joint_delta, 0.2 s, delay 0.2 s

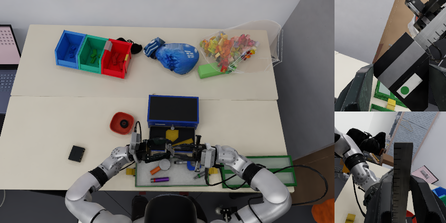R joints -93 -79 106 -16 75 -52 30, 236 -9 273, 1 99 13, 92 -7 40, 16. L joints -48 60 -61 -3 -93 -15 -51, 269 16 184, 16 -95 27, -93 -6 36, 50. Camera 63 20 1018, 37 0 -93, 3 -100 2

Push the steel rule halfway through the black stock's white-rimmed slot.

R524531504536481481492484 L494526511447487508523457
